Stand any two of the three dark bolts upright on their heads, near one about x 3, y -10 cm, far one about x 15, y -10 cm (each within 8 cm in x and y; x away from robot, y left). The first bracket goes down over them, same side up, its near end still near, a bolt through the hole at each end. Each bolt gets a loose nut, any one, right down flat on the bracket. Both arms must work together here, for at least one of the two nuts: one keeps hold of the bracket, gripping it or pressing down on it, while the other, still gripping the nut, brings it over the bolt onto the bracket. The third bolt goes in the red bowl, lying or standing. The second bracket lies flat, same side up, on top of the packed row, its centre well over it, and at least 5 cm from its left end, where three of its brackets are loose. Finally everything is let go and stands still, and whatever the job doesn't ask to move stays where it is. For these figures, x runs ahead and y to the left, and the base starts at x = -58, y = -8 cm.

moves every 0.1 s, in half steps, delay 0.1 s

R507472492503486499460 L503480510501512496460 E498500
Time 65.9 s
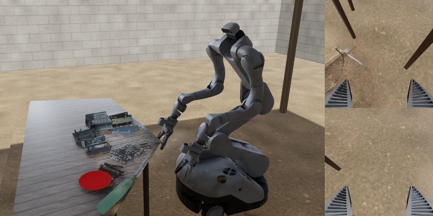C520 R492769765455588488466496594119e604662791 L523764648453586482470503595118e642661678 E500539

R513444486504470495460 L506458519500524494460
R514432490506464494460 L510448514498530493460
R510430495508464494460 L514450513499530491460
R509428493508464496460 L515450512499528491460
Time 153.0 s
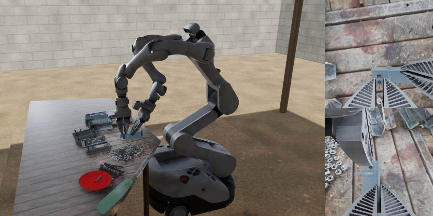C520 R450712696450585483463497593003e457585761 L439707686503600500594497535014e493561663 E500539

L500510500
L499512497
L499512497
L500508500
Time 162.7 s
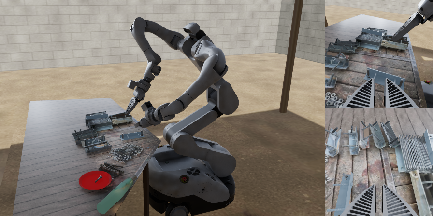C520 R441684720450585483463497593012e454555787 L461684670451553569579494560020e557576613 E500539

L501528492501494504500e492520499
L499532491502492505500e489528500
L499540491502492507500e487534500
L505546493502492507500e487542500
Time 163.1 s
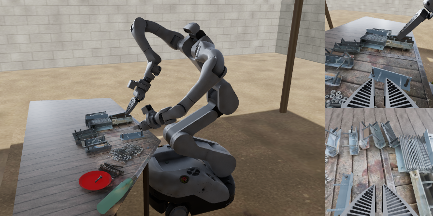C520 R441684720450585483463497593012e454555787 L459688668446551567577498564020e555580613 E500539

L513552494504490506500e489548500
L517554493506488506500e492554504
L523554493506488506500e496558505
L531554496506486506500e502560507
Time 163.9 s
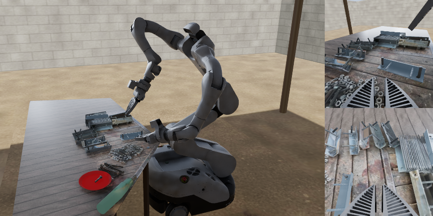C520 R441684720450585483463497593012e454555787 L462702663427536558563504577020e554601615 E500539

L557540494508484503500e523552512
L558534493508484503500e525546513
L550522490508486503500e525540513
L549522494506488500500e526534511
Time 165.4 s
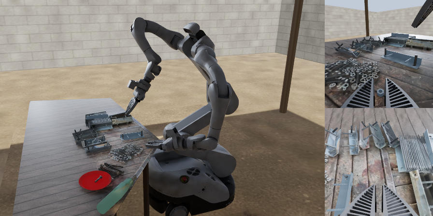C520 R441684720450585483463497593012e454555787 L477709658415527545547501588022e563616619 E500539

L501508503
L500506500
L499506497
L497506497
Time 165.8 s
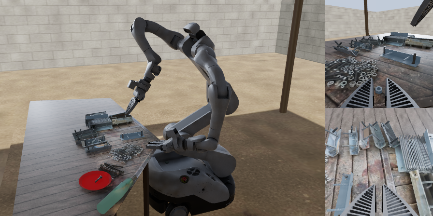C520 R441684720450585483463497593012e454555787 L477711659415527546548501588024e562617619 E500539

L498506499
L498506499
L498504499
L498504499
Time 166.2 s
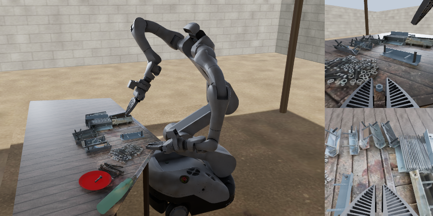C520 R441684720450585483463497593012e454555787 L477712659415527546548501588024e562619620 E500539

L498506499
L498504499e510504501
Le511502500
L512512502
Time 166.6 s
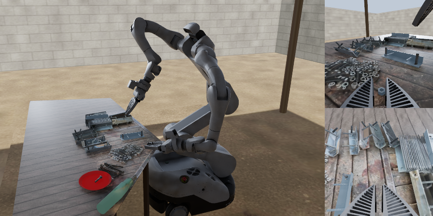C520 R441684720450585483463497593012e454555787 L476711658415526545547502588024e562619620 E500539

L506506502
L502504501
L501506503
L502504501
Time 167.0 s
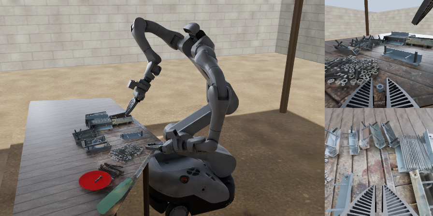C520 R441684720450585483463497593012e454555787 L477712659415527545547501588024e563620620 E500539

hold
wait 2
L498500499500498500495
L498500499500498500495
L501500503500500500495
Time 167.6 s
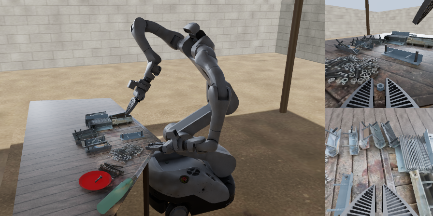C520 R441684720450585483463497593012e454555787 L477713658415527545547501588021e563620620 E500539

L502500501500500500495
L500500500500500500495
L500500500500500500495
L500500500500500500495
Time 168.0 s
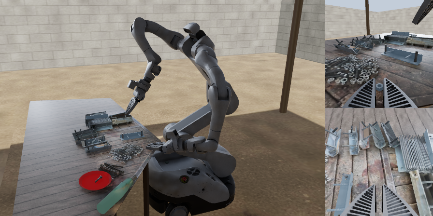C520 R441684720450585483463497593012e454555787 L477713659415527545547501588015e563620620 E500539

L500500500500500500495
L500500500500500500495
L500500500500500500507
hold
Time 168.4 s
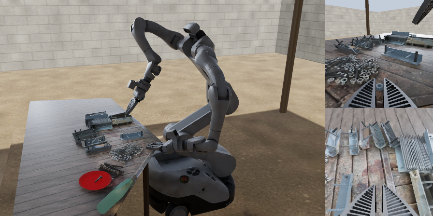C520 R441684720450585483463497593012e454555787 L477713659415527545547501588014e563619620 E500539

hold
hold
L500460500500500500490
L500420500
L495438490
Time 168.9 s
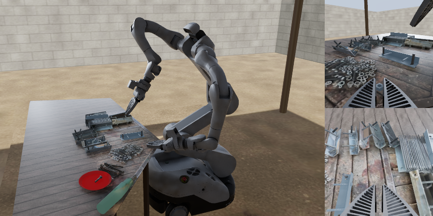C520 R441684720450585483463497593012e454555787 L478708660415527546548500588014e565616619 E500539

L494478487
L498498495
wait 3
L495498502e498500499
L488498515503498499490e492500499
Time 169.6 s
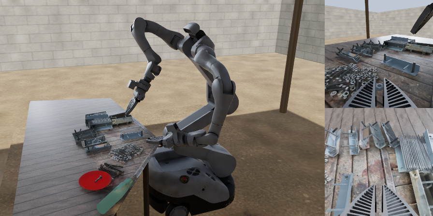C520 R441684720450585483463497593012e454555787 L477703659415527545547501588014e567609617 E500539

L480496533504496499490e485500499
L468486550506494500490e477498498
L464482560509492499490e472494496
L458470560506492500490e465488496
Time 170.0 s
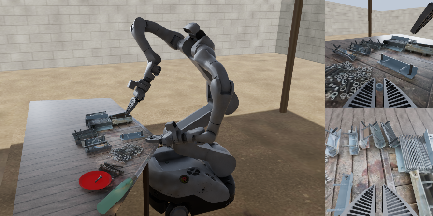C520 R441684720450585483463497593012e454555787 L475704666414528542543496590014e564609616 E500539

L462466559504492499490e463482496
L463458553502492501490e463478496
L472456545500492500490e468476495
L477454534500492500490e472474495
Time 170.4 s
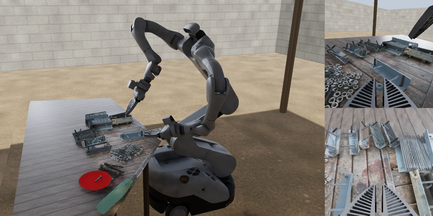C520 R441684720450585483463497593012e454555787 L472700677412530537537492593014e558606616 E500539

L479456522497492501490e476476496
L484464516497494503490e482480498
L488474509e488488498
L494488504e494494500
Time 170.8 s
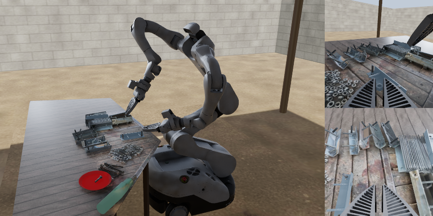C520 R441684720450585483463497593012e454555787 L470694681411531532532493595014e554602615 E500539

L495494502
L499498504
hold
hold
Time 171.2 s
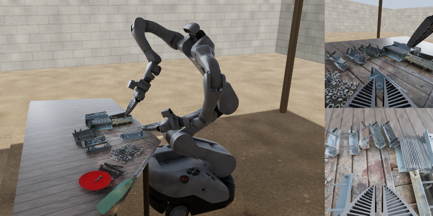C520 R441684720450585483463497593012e454555787 L469693682410531532532493595014e554602615 E500539

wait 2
L499500502e502498501
L497502509e502502501
L500508519e501508503
L501512528501502498490e501516504
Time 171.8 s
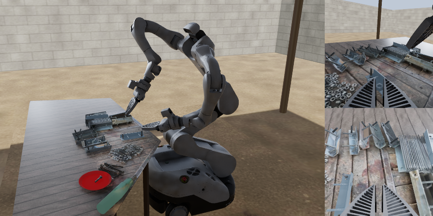C520 R441684720450585483463497593012e454555787 L468693683410530532532493595014e554603615 E500539

L500518536501504498490e501522504
L499518544e502530507
L506522551503504499490e505536510
L505522553e509542512
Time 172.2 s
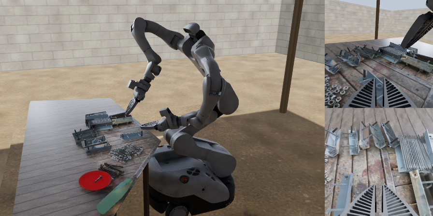C520 R441684720450585483463497593012e454555787 L466694690410529534533494594014e554607616 E500539

L509526554501500498490e512546513
L509524552502498501490e517548517
L511524548e524548517
L513526543501496496490e530544517
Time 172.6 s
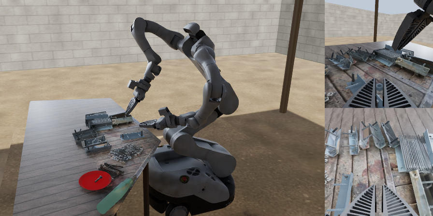C520 R441684720450585483463497593012e454555787 L463695700409526534533494594014e556615619 E500539

L513520536501494498490e534544518
L514520528501492498490e538542520
L513520517499490497490e542536519
L516520508499488496490e545532518
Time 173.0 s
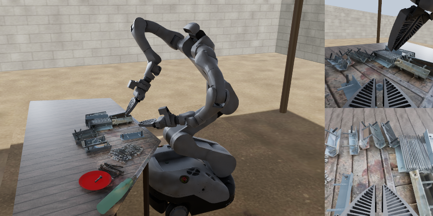C520 R441684720450585483463497593012e454555787 L461695704407524529528495596014e562623622 E500539

L517520500498488495490e547526518
L515518493497488497490e545522516
L517518487498488495490e543518515
L517518483496490494490e542512513
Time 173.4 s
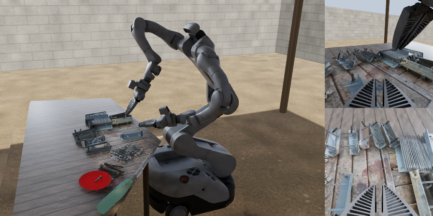C520 R441684720450585483463497593012e454555787 L461696702405524519519498598014e571628625 E500539

L517516483495490496490e537508511
L519516483497492497490e530508511
L511510487497494497490e523504506
L509510493e513502505
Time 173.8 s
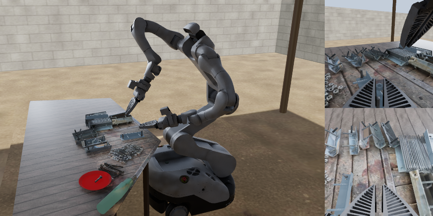C520 R441684720450585483463497593012e454555787 L462697698404526512513501599014e577629627 E500539

L506506500e506502502
L503504499
hold
hold
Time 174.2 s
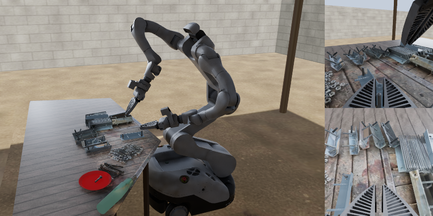C520 R441684720450585483463497593012e454555787 L463698697404527511512501599014e578629628 E500539

hold
L502504501
L503506499
L503504499
L502504501
L502504501
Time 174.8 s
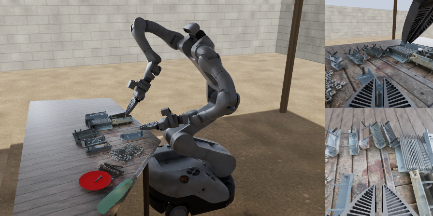C520 R441684720450585483463497593012e454555787 L464699697404527511512501599014e579630628 E500539

L504504501
L503504503
L501506503e513506506
L499506502e514506507
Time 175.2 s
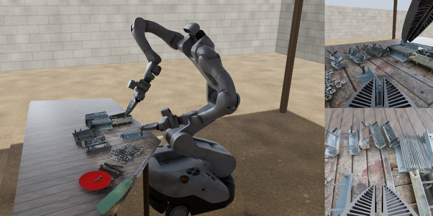C520 R441684720450585483463497593012e454555787 L464700697404527511512502599014e579630628 E500539

L507510505
L506506502
hold
hold
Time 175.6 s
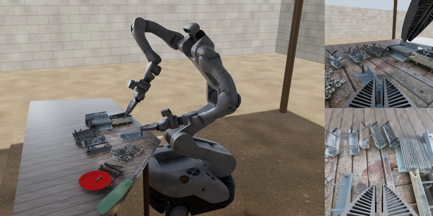C520 R441684720450585483463497593012e454555787 L464701697404527511512501599014e581631629 E500539

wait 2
L500502500
L500504500
L498504499
L498502499
L498502499
L497502501
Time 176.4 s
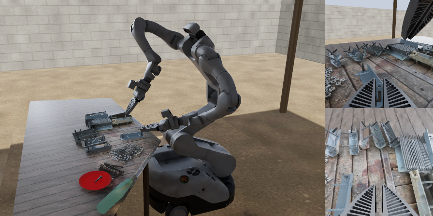C520 R441684720450585483463497593012e454555787 L464702697404527511512502599014e581631629 E500539

L499502502
hold
hold
hold
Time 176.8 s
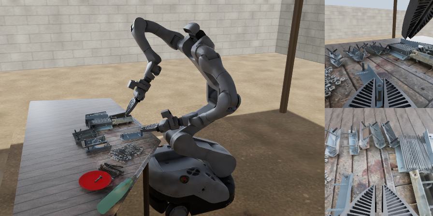C520 R441684720450585483463497593012e454555787 L464703697404527511512501599014e580632630 E500539

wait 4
L500506500
L498512499
L498510499
L498508499
L500510500
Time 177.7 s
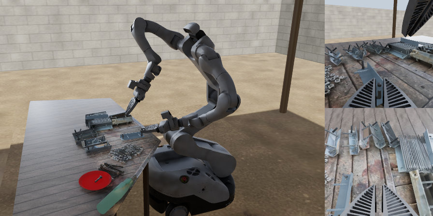C520 R441684720450585483463497593012e454555787 L464705697404527511512501599014e580633630 E500539

L498510499
L498506499
L498504499
L500506500
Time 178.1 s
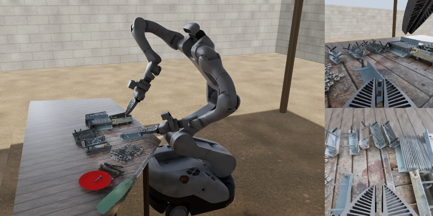C520 R441684720450585483463497593012e454555787 L464706697404527511512501599014e580634631 E500539

L500506500
L498506499
L498506499
L498504499
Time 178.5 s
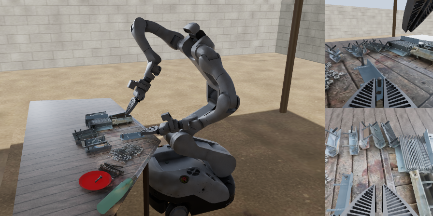C520 R441684720450585483463497593012e454555787 L464708697404527511512501599014e580635632 E500539

L500504500
L500504500
L500506500
L497506501
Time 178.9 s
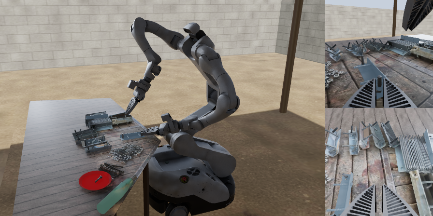C520 R441684720450585483463497593012e454555787 L464709697404527511512501599014e580635632 E500539

L497504501
L500504500
L500504500
hold
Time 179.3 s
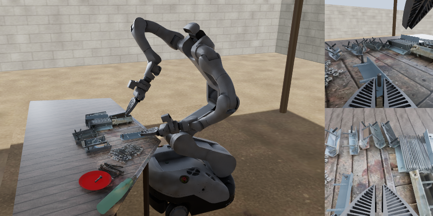C520 R441684720450585483463497593012e454555787 L464710697404527511512501599014e580636633 E500539

L500502500
L500504500
hold
hold
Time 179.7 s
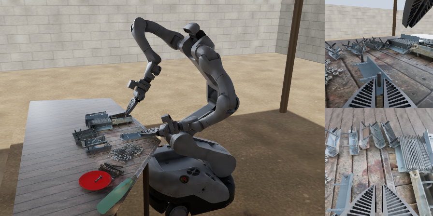C520 R441684720450585483463497593012e454555787 L464711697404527511512501599014e580637633 E500539

hold
hold
L498500499500500500514
L498500499500500500506
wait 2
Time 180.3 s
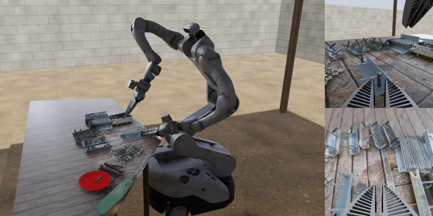C520 R441684720450585483463497593012e454555787 L464711697404527511512501599020e580637633 E500539

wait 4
L501496498
L501494498
L501486498
L501480498
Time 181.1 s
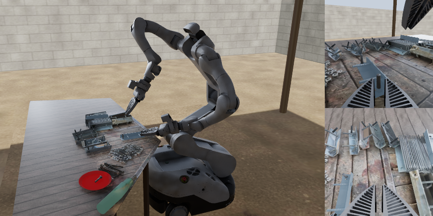C520 R441684720450585483463497593012e454555787 L464709698404527512512501599020e580636633 E500539

L501470496
L501464496
L523456493
L545450492
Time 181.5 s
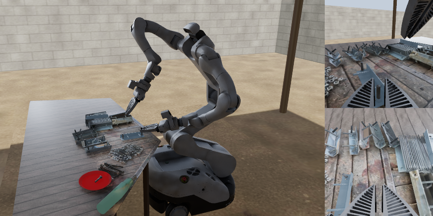C520 R441684720450585483463497593012e454555787 L464702698404526511512501599020e581632630 E500539

L542466496
L529486497
L520492498
L517490500e521492501
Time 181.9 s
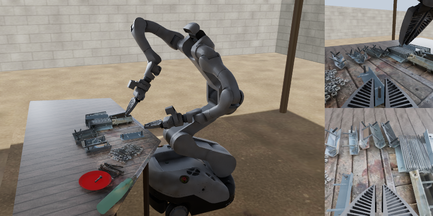C520 R441684720450585483463497593012e454555787 L471696697404527511512501599020e583626627 E500539

L515490499e523492502
L523502506
L518498502
L513492500
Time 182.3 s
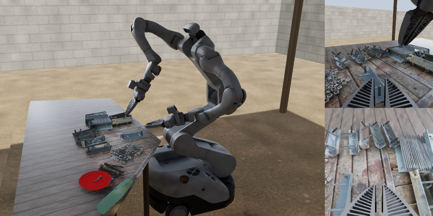C520 R441684720450585483463497593012e454555787 L473695696404527511512501599020e586625627 E500539

L511492500
L509492499
L509494499
L508494501e520496505
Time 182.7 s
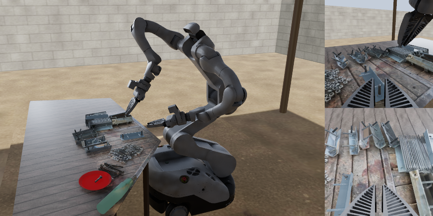C520 R441684720450585483463497593012e454555787 L475694696404527511512501599020e587623626 E500539

L506494500e521498505
L516504508
L511500504
L508498503
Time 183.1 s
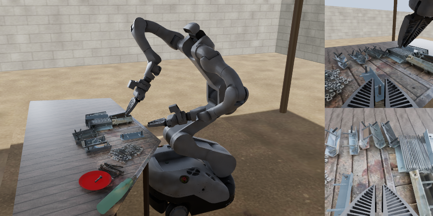C520 R441684720450585483463497593012e454555787 L476693696404527511512501599020e589623627 E500539

L506496500
L506494500
L506494500e518496504
L506494500e519498507
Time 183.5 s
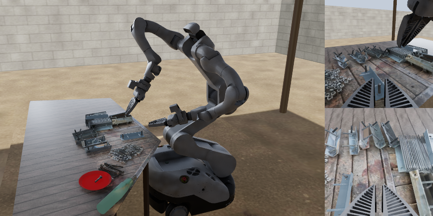C520 R441684720450585483463497593012e454555787 L477692696404527511512501599020e590622627 E500539

L517504506
L509500503
L506496502
L502496501
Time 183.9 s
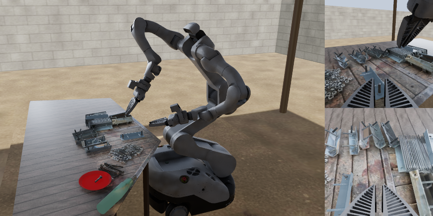C520 R441684720450585483463497593012e454555787 L478692696404527511512501599020e592621627 E500539

hold
hold
hold
hold
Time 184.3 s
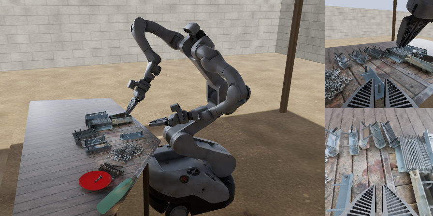C520 R441684720450585483463497593012e454555787 L478692696404527511512501599020e592621627 E500539

hold
hold
hold
hold
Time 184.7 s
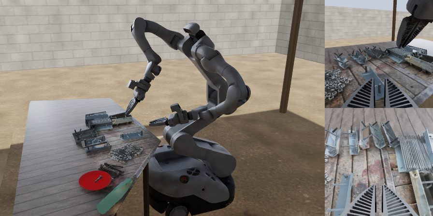C520 R441684720450585483463497593012e454555787 L478692696404527511512501599020e592621627 E500539

hold
hold
hold
hold
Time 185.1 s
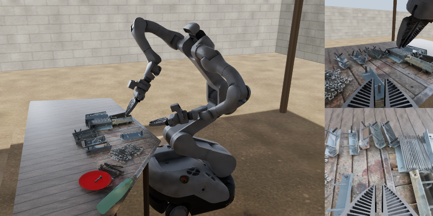C520 R441684720450585483463497593012e454555787 L478692696404527511512501599020e592621627 E500539

done
